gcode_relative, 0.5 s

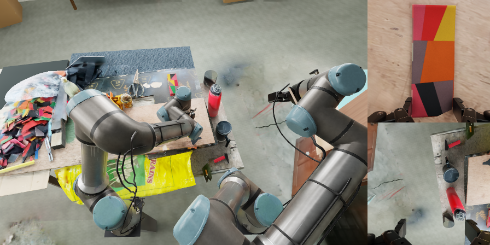R 371 -366 424, 46 0 -89, 1 100 1, 87. L 496 17 10, -1 0 -100, 42 -91 -1, 63. Camera -83 24 1046, 50 -1 -86, -2 -100 0

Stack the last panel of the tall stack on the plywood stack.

T1 G91 G1 X0.0 Y0.0 Z0.0 A0.0 B0.0 C0.0 S87.6
T2 G91 G1 X0.1 Y-0.9 Z28.3 A0.0 B0.0 C0.0 S56.6
